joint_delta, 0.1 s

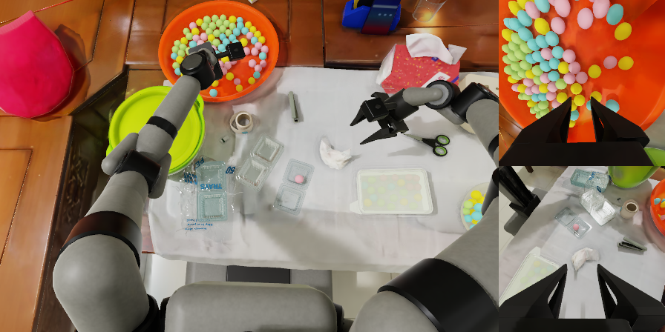R joints -65 47 -88 -52 37 -46 -75, 402 -236 146, -28 61 -74, 91 42 0, 49. L joints -34 9 -29 -62 -40 36 -54, 625 153 51, 34 -5 -94, -89 -35 -31, 32. Camera 86 -13 907, 28 5 -96, 4 -100 -4

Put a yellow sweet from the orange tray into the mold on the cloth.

R500500500500500500500501 L503503497491497500511501
